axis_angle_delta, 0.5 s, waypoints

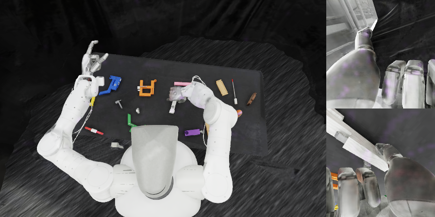R 494 -91 22, 17 -2 -99, -26 -97 -2, 22, tips -43 -80 197, -42 -111 198, -24 -78 98, -3 -82 92, 18 -87 80. L 630 296 384, 60 -79 15, 80 57 -19, 95, tips -58 42 199, -60 154 197, -25 75 101, -5 78 96, 15 80 86. Camera 42 -27 1288, 30 1 -96, 2 -100 -1

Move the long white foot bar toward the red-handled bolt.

right position: -0.1 0.0 -0.3; rotation: 0.13 0.11 0.99 0.5; gripper: 2.8; thumb: -0.1 0.2 0.1
left position: 0.0 0.0 0.0; gripper: 9.5
